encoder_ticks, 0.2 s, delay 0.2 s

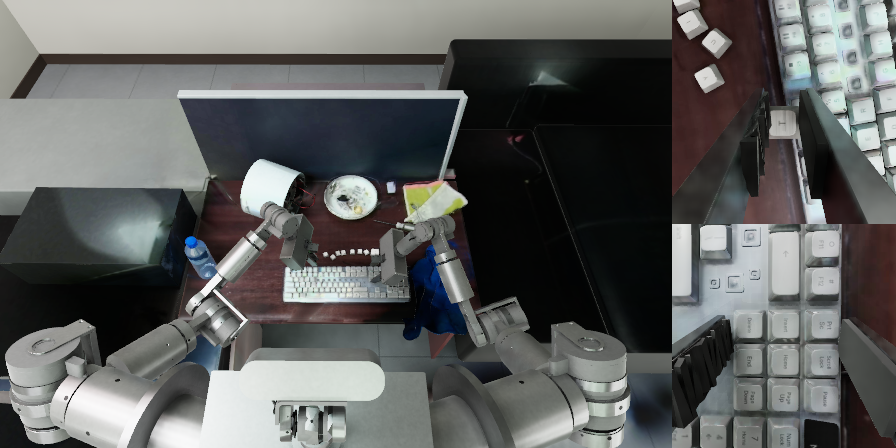R joints 133 -77 -102 -68 34 101 -62, 494 -159 36, 1 40 -91, 100 -1 0, 55. L joints 37 102 -66 -49 -27 93 54, 525 50 58, -7 -39 -92, -99 17 0, 15. Camera -118 -30 1289, 54 0 -84, 0 -100 0
3562,1175,882,1277,2439,3195,1343,55,2468,3204,1302,1496,1737,3101,2659,15

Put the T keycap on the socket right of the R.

3562,1175,882,1277,2439,3195,1343,50,2581,3211,1356,1323,1794,3112,2473,10
